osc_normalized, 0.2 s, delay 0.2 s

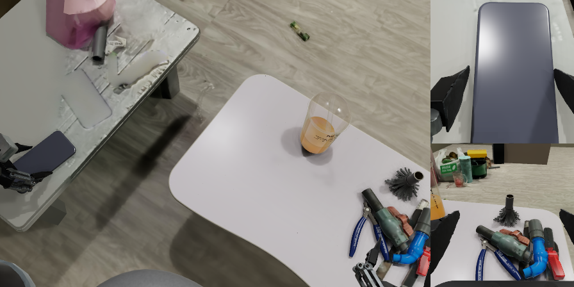R 424 -201 138, 96 16 -24, 16 -99 -1, 92. L 176 525 8, 60 -12 -79, -20 -98 -1, 80. Camera 134 11 930, 31 22 -93, 58 -82 0

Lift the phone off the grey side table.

[0.000, 0.000, 0.000, 0.000, 0.000, 0.000, -1.00, 0.007, -0.003, 0.006, 0.000, -0.006, -0.002, -0.40]
